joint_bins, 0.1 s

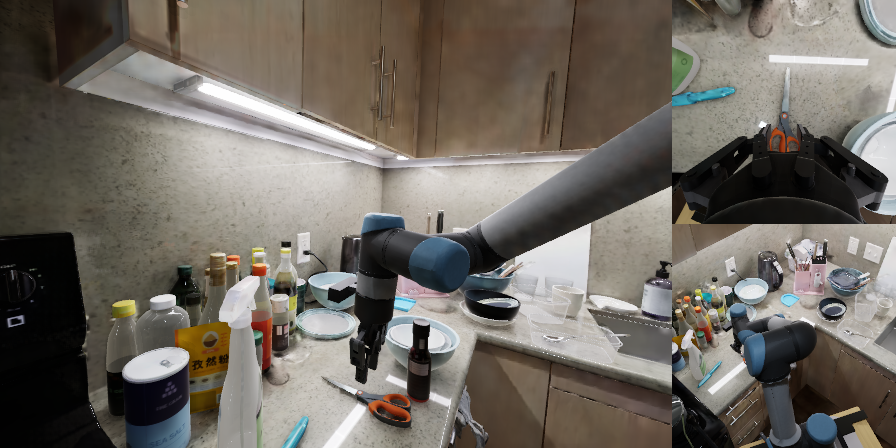R joints -176 -68 105 -130 -88 -27, 576 183 74, 6 3 -100, 52 -85 0, 42. Camera 161 476 405, 88 -46 -10, -46 -89 3

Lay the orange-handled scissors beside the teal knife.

128 130 129 125 128 127 125
